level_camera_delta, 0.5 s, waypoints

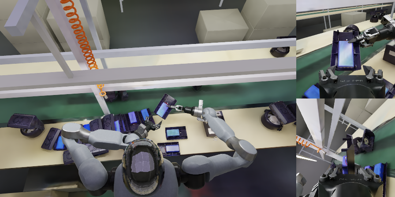R 131 1152 622, -95 11 29, 22 89 39, 33. L 49 1154 529, 54 42 73, 80 2 -60, 75. Camera 1390, -1 86 51, 100 2 0

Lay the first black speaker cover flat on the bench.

R500500500500500500482 L529522553502499504501
